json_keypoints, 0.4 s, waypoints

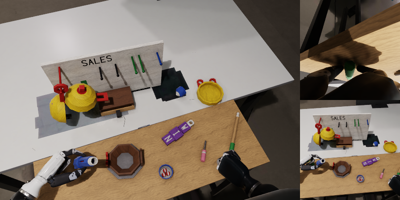R 318 -268 5, 50 -37 -78, 54 84 -5, 22, tips -31 87 170, -32 133 176, -32 98 117, -52 101 114, -69 103 109. L 395 212 120, -1 -93 -37, 95 -13 30, 26, tips -7 87 173, -7 136 184, 6 98 122, 25 101 123, 44 103 122. Camera 141 72 862, 48 -13 -87, -25 -97 0
{"right": {"points": [257.7, -223.5, 98.5, 306.6, -285.3, 5.7, 329.1, -250.5, 3.6], "thumb": [-30.6, 86.6, 169.6], "index": [-32.2, 132.6, 176.2], "middle": [-32.5, 98.4, 116.9], "ring": [-51.5, 100.9, 113.8], "little": [-69.5, 102.9, 108.6]}, "left": {"points": [396.3, 322.9, 164.3, 416.6, 208.4, 126.5, 372.8, 214.6, 112.8], "thumb": [-7.0, 87.5, 173.0], "index": [-6.6, 135.6, 184.4], "middle": [6.2, 98.1, 122.3], "ring": [25.5, 100.6, 123.3], "little": [43.9, 103.1, 122.4]}}

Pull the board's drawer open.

{"right": {"points": [258.2, -224.2, 113.2, 302.8, -291.2, 20.0, 332.9, -244.6, 17.3], "thumb": [-30.7, 84.2, 170.1], "index": [-32.3, 134.6, 176.8]}, "left": {"points": [396.2, 322.6, 165.7, 404.2, 210.4, 122.8, 385.3, 213.1, 116.9], "thumb": [-7.0, 87.0, 173.1], "index": [-6.6, 135.3, 184.3]}}
